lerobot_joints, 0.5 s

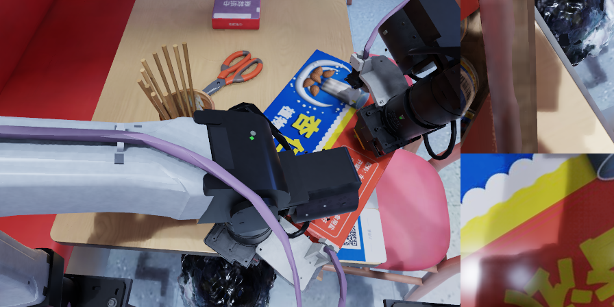R joints 30 77 61 -54 0 1, 256 -166 151, 30 17 -94, 48 -88 0, 0. L joints -75 98 76 -66 -5 46, 97 10 118, 10 -2 -99, -85 51 -9, 23. Camera -39 6 581, 50 8 -86, 8 -100 -5
{"right_j1.pos": 29.6, "right_j2.pos": 77.2, "right_j3.pos": 61.0, "right_j4.pos": -53.9, "right_j5.pos": 0.3, "right_j6.pos": 0.6, "right_grip.pos": 0, "left_j1.pos": -75.3, "left_j2.pos": 97.9, "left_j3.pos": 76.2, "left_j4.pos": -65.9, "left_j5.pos": -5.3, "left_j6.pos": 45.8, "left_grip.pos": 24}

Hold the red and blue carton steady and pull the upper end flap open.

{"right_j1.pos": 29.5, "right_j2.pos": 77.6, "right_j3.pos": 61.2, "right_j4.pos": -54.5, "right_j5.pos": 0.1, "right_j6.pos": 0.5, "right_grip.pos": 0, "left_j1.pos": -83.1, "left_j2.pos": 88.5, "left_j3.pos": 63.3, "left_j4.pos": -53.4, "left_j5.pos": -15.4, "left_j6.pos": 39.7, "left_grip.pos": 4}
